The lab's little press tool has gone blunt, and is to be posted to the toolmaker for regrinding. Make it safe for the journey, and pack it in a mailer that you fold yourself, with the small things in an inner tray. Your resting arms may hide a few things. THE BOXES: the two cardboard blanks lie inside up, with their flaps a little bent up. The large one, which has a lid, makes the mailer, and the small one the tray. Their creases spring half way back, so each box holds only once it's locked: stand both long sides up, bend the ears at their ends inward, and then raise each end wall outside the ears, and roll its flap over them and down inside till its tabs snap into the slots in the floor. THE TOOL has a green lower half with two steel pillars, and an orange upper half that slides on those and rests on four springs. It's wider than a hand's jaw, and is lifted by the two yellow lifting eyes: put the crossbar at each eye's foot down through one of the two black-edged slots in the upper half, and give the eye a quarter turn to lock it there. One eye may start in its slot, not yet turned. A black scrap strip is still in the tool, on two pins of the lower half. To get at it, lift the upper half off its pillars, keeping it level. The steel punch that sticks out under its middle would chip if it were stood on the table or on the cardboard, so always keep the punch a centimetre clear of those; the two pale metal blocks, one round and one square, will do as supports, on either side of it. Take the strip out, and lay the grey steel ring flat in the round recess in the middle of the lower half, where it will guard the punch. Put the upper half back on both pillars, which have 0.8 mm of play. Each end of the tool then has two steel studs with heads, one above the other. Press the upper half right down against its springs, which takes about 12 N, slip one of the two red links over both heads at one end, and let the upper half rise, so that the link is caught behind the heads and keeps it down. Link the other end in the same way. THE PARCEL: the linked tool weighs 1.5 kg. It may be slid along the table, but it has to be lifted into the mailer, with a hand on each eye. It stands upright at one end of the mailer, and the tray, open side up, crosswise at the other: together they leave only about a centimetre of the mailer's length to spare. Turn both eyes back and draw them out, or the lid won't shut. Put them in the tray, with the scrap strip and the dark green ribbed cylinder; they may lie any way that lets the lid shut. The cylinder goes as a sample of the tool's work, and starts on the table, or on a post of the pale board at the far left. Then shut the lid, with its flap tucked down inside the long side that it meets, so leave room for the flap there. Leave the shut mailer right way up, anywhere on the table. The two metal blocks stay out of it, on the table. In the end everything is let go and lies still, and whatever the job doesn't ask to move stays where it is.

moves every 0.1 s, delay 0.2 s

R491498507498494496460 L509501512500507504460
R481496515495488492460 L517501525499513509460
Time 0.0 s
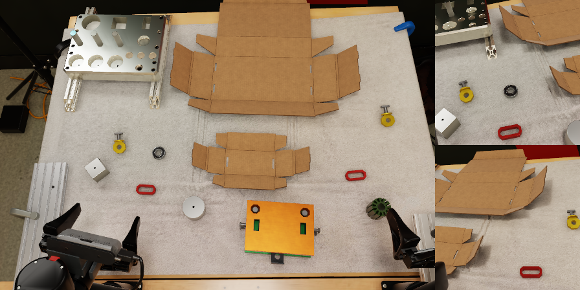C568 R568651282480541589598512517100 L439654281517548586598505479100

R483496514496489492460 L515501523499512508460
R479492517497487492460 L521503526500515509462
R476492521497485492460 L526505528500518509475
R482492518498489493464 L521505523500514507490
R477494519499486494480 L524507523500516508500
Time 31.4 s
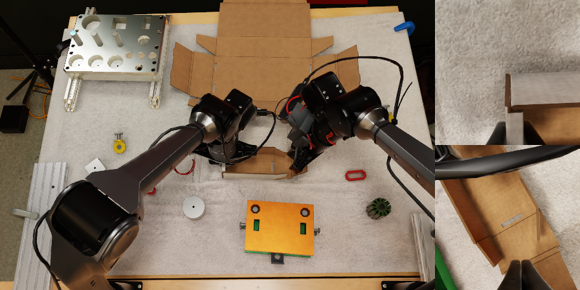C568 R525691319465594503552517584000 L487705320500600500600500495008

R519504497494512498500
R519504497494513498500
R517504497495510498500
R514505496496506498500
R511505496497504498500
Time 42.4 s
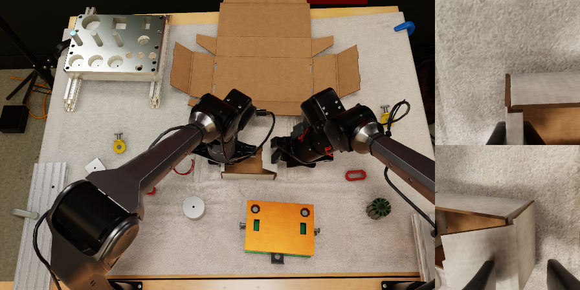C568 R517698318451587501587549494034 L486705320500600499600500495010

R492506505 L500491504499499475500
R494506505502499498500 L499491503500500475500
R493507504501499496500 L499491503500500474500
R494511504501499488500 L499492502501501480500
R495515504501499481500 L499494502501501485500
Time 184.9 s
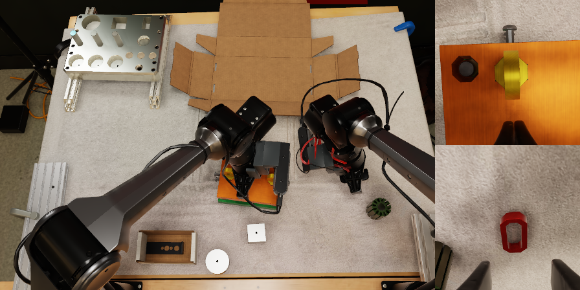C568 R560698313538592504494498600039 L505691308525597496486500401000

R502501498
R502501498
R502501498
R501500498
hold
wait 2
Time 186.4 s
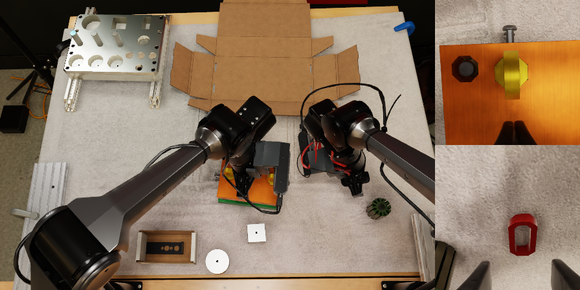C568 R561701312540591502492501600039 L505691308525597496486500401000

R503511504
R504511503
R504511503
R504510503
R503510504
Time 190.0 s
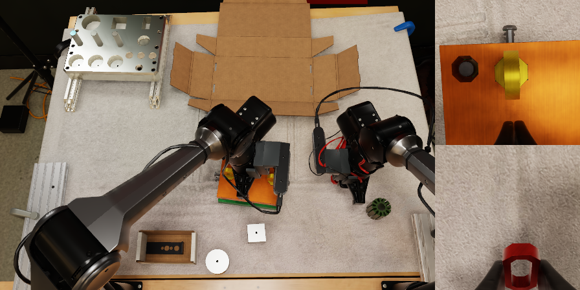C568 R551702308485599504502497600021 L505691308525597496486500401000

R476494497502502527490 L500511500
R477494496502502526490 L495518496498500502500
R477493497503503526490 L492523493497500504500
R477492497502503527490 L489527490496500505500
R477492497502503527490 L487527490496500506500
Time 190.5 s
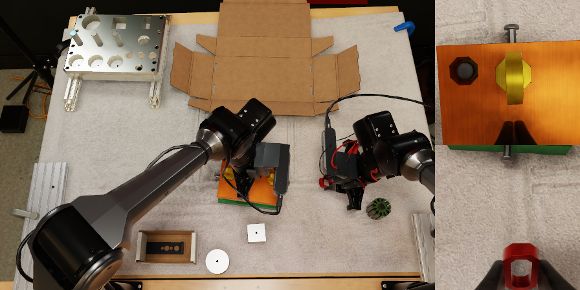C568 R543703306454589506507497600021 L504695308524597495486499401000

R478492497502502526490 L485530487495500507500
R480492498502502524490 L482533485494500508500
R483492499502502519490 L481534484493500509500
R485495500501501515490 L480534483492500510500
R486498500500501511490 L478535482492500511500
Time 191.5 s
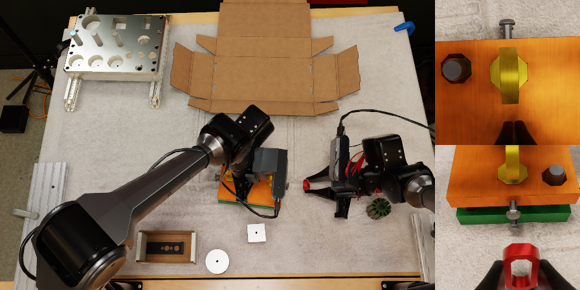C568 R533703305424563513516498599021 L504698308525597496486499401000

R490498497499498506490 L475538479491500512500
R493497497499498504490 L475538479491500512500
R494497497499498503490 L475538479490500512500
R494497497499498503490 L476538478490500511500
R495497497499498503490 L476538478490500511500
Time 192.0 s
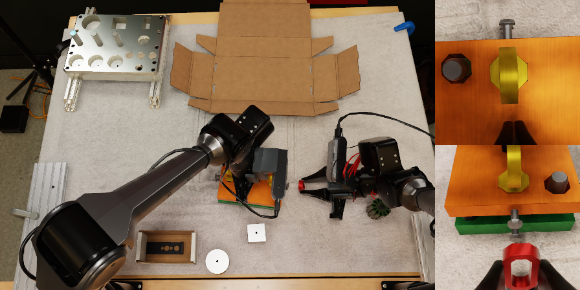C568 R531704305421560514516498599021 L504699308525597496486499401000

R496497498 L475538479490500512500
R497498499 L475538479491500512500
R498499500 L475538479491500512500
L475538479491500512500
L476538478490500511500
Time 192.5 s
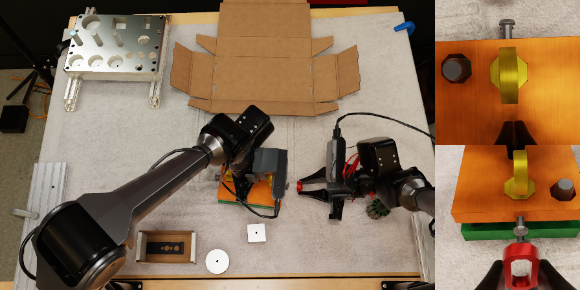C568 R529703304420558512515500599021 L504699308525597496486499401000

L476538478490500511500
R495499502 L476538478490500512500
R489499504 L475538479491500512500
R486499504 L475538479491500512500
R486499506 L475538479490500512500
R492500507 L476538478490500511500
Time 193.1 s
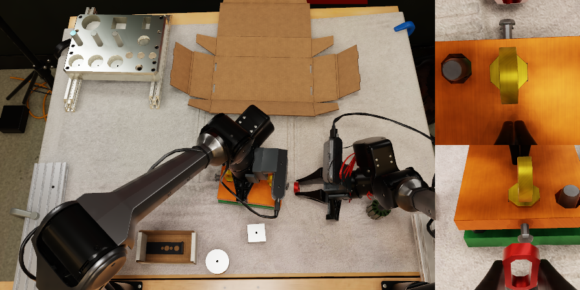C568 R527703303419558511514501599021 L504699308525597496486499401000

R497500507 L476538478490500511500
R499504505 L476538479491500512500
R499508504 L475538479491500512500
R499509503501501498490 L475538479491500512500
R499506501 L476538478490500511500
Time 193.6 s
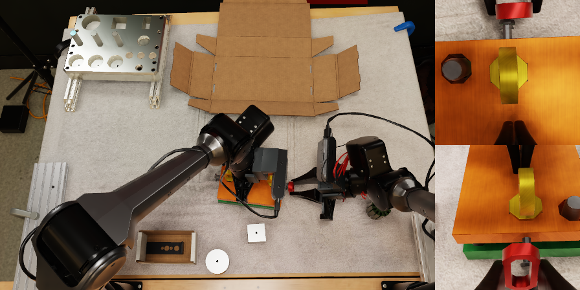C568 R525704304419558511515501599021 L504699308525597496486500401000

R500504500 L476538478490500511500
R498504500501501504490 L476538478490500511500
R495504500502500510490 L475538479491500512500
R494503500502500511490 L475538479491500512500
R497503499501500507490 L475538479491500512500
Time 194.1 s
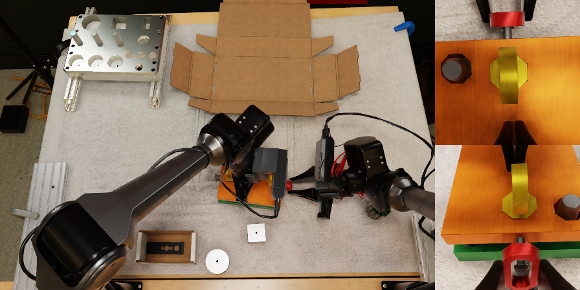C568 R524705305418556512515500599021 L504699308525597496486500401000

R500502499 L476538478490500511500
R501502499500501504490 L476538478490500511500
R500501500501500508490 L476538478490500511500
R499500500502500511490 L475538479491500512500
R498499501503500512490 L475538479491500512500
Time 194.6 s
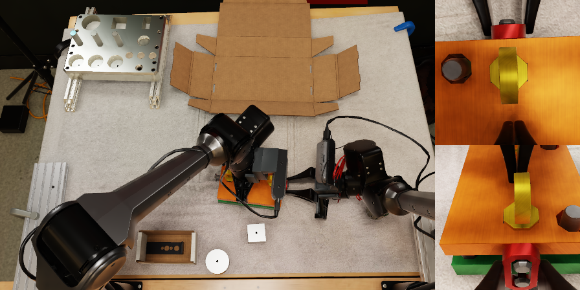C568 R521705305412546513514499599021 L504699308525597496486500401000

R499499501502500508490 L475538479491500512500
R500499501501500504490 L476538479490500511500
L476538478490500511500
L476538478490500512500
L475538479491500512500
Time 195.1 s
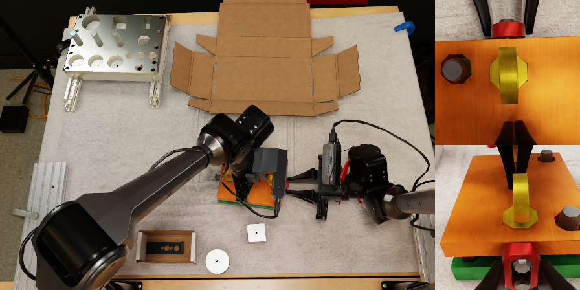C568 R521705305408536513514500599021 L504699308525597496486500401000

L475538479491500512500
L475538479490500512500
L476538478490500511500
L476538478490500511500
L475538479490500512500
L480529484493500510500
L486520488494500507500
R500498501 L490512492496500505500
R500498501 L493507494497500504500
R500498500 L493506495497500503500
R501497500 L495504497498500502500
R501497500 L498501499499500501500
R501497500 L499498500500500500500
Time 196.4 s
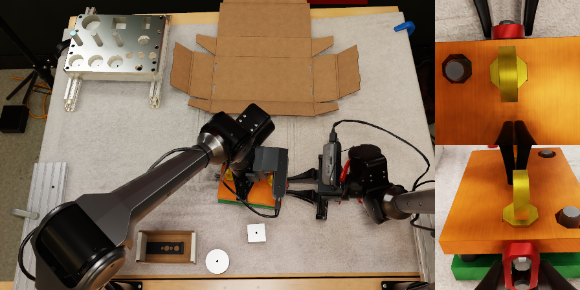C568 R521705305407535513514500599022 L505697308525597496486499401000

R501497500500501500490 L500496501
R501497500 L501496501500500499500
R501498499499501500515 L500494501
R501499499500501499515 L499493500
R501500499499501499513 L499491499
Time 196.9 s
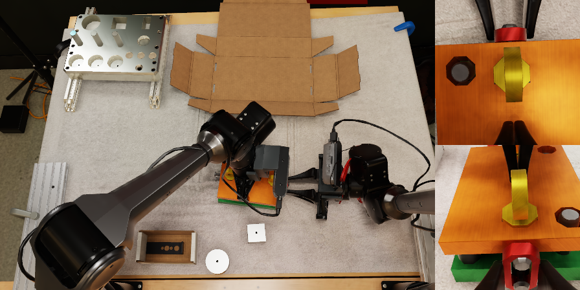C568 R521705306407535514514499599022 L505696308525597496486500401000

L499489499
R501502499 L499490500
R501503498 L499492500
R501502499 L499494500
R501502499 L499495500
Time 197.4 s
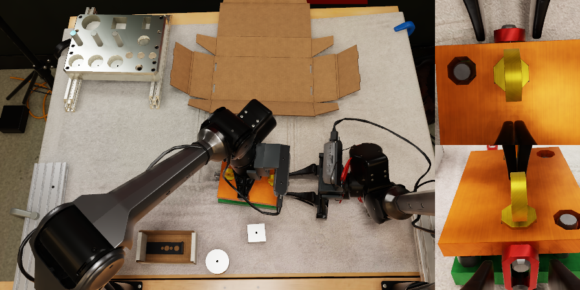C568 R521704306407535514514499599036 L505694308525597496486499401000

L499495500
L499495500
L499496500
L500497500
hold
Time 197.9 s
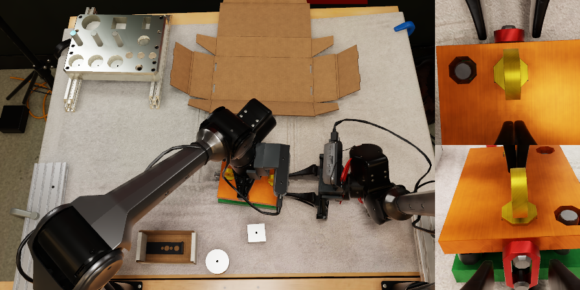C568 R521704306408536514515500599036 L505693308525597496486500401000

hold
hold
hold
R513486499500500498500 L492480500501500503540
R525473497500500495500 L484460499501500505540
R519469497499499490500 L471462499502499508529
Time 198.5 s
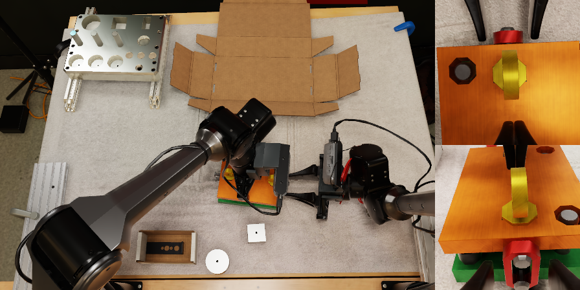C568 R522704306408536514515500599036 L505692308525597496486499401005

R506472498498498488500 L459475499502499511509
R496475502499499486500 L453490499502498513500
R491477504499499485464 L451499499501499513500
R488478504499499485464 L450503498501499513500
R486478504499500485479 L449506497501499513500
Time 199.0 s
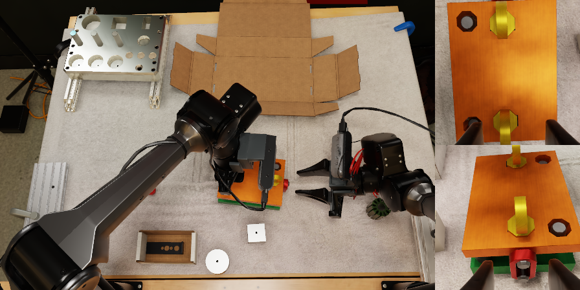C568 R526693304414550513515501599029 L493680308517599498487500401040

R490485504500500490500 L464506498500499510500
R490485504500500490500 L464505498500499510500
R488483504499500488500 L461505498501499511500
R485478505499500486500 L453505497501500512500
R489482505500500490500 L465505497500500510500
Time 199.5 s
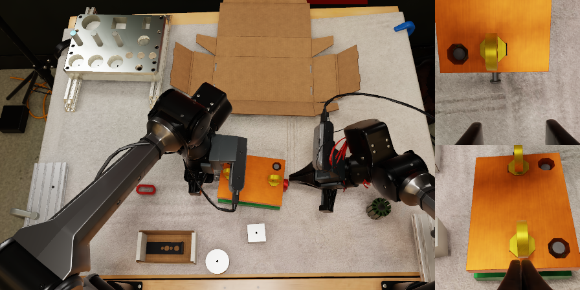C568 R522688305425565511514500599000 L478679307505600499489500401040

R487486505500500490500 L464506497500500510500
R484488504499500489500 L461506497500499511500
R479487505498500486500 L453507496501500512500
R485491505499500490500 L464506497500500510500
R484497504498501489500 L468515497500500510500
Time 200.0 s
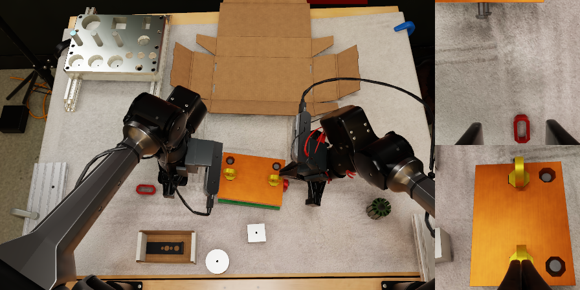C568 R516681306439578509513499599000 L461680307492600501491500400040

R481502504498501488500 L468523498500499511500
R477503506498501486500 L464530498501499512500
R477505506498500485500 L468536500502499513500
R479507506498500486500 L475538501502500512500
R481508505498500487500 L480537502502500511500
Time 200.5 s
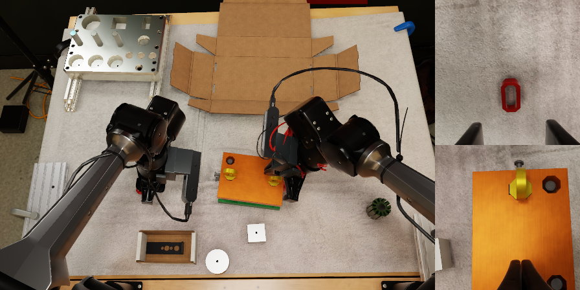C568 R509681307451587507513500599000 L450686305481598500493499400040

R484507504499500489500 L484533501500500509500
R487509504500500492500 L489523500500500507500
R489511504500500494500 L493513500500500505500
R491512504500500495500 L495508499499500503500
R492510504500500496500 L495506499499500503500
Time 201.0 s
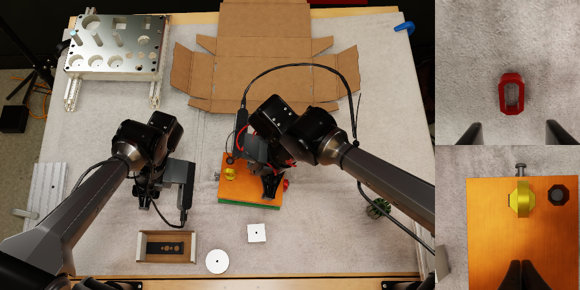C568 R503686307467594504512500599000 L444697306472596503493501400040

R493508504500500497500 L495506498499500503500
R493506504500500498500 L496506498499500503500
R492506504500500498500 L496505498
R492506504501500498500 L498504499
R493505503501500498500 L499502499
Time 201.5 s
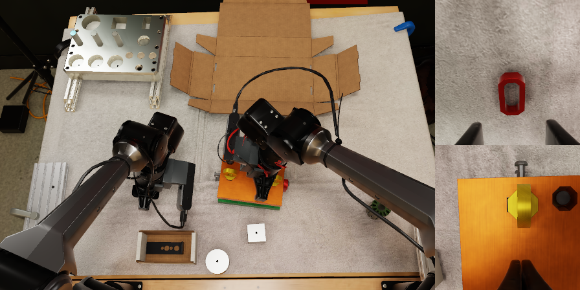C568 R502690308472596503513501599000 L443698306470595502493500400040

R494503503
R495500503
R495498504
R496498504
R496498504
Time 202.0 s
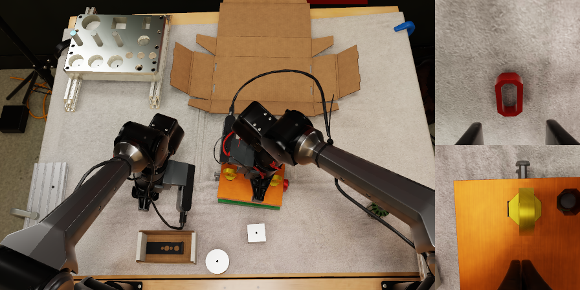C568 R501692308474597503513500599000 L443699305469595502493500400040

R496499503
R497499503
R498499502
hold
hold
hold
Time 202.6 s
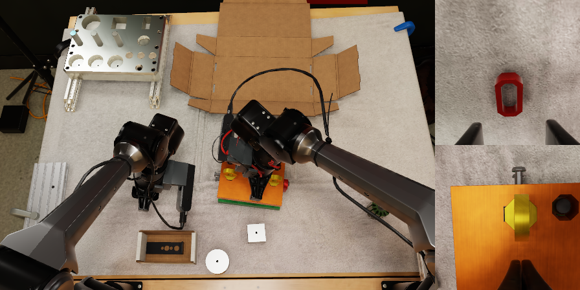C568 R500692309474596504513500599000 L443699305469595502493500400040

hold
L497508502
L495515502
L495519503
L497514502
L498512502
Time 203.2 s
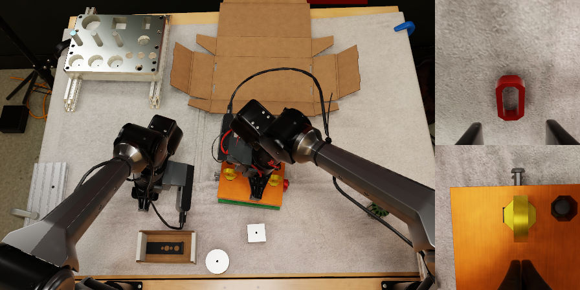C568 R500692309474596504513500599000 L442701306470595502494500400040

L498511502
L498511502
L498511501
L498510501
L498510501
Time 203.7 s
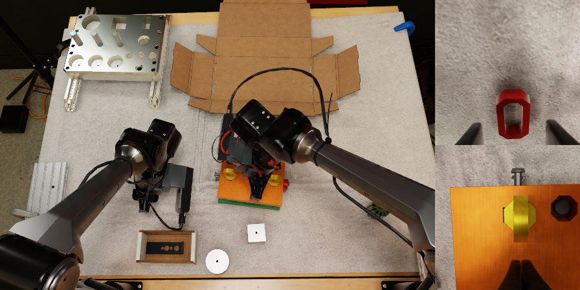C568 R500692309474596504513500599000 L441706306470595502494500400040

L498509501
L499506501
L499504500
L499502500
hold
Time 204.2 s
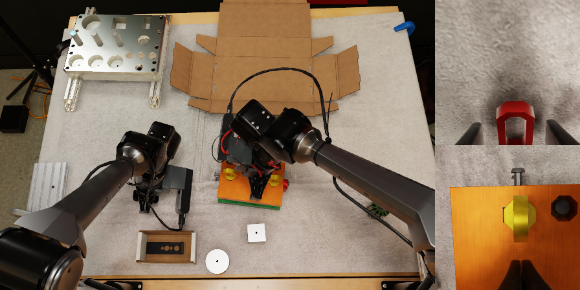C568 R500692309474596504513500599000 L441709307470595502494500400040

hold
hold
L500501500499501500460
L500501500500500500460
L500500500500500500475
L500500500500500500479
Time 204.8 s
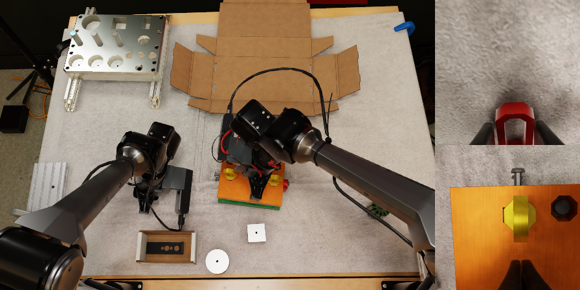C568 R500692309474596504513500599000 L440709306470595502493500400022

L500500500500500500479
L500500500500500500479
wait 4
L505486501500500496490
L510472502499500493490
L510473503500500494490
L514478503499501487490
L516486502498501482490
L520489503498502477490
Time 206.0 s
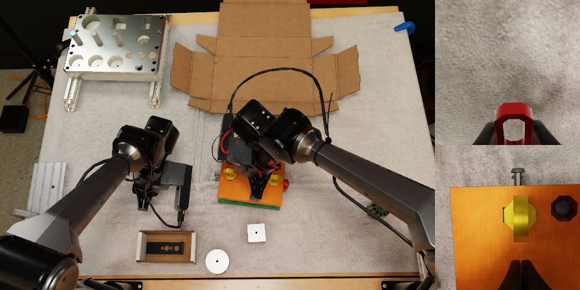C568 R500692309474596504513500599000 L442704307473596501493499400022

L522490505499502475490
L524491506499502474490
L524491507499502474490
L525491508500501474490
L525492509500501474490
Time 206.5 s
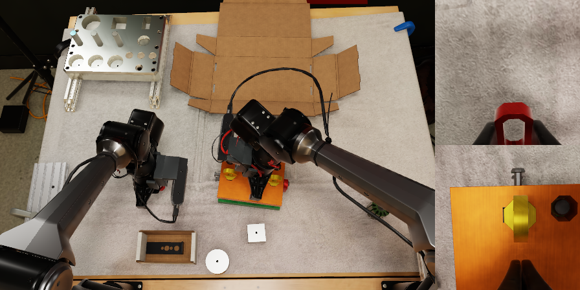C568 R500692309474596504513500599000 L448703307502600496492497400022

R500503500 L525494508499502474490
R500506500 L524494508499502474490
R500509500 L524494508499502474490
R501511500500501500500 L524493508499501474490
R506518496498501498500 L524493508499501474490
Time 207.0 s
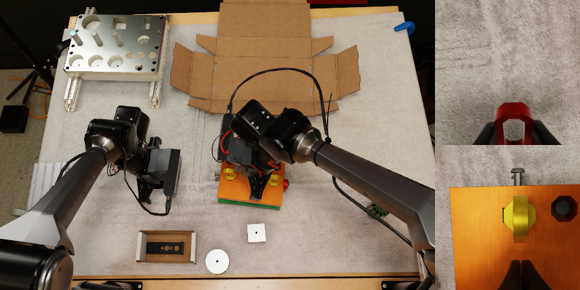C568 R500692309473596504513500599000 L457702308538592493490497401022

R510525492496501496500 L524493508499501474490
R513529490495501494500 L524492508499501474490
R514530489495501493500 L523492508500501474490
R516531487494501493500 L522492508500501475490
R519535485493501491500 L519492508500501477490
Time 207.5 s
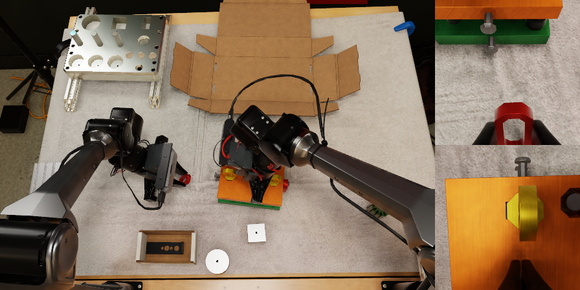C568 R501697308475597502513501599000 L466702310565575489488496401022

R520536484493501491500 L516493507500501481490
R521537482492500490500 L514495506500501486490
R523538481492500489500 L513497506501500489490
R524538480491501489500 L512498505501500491490
R525540479491501488500 L512498505501500492490
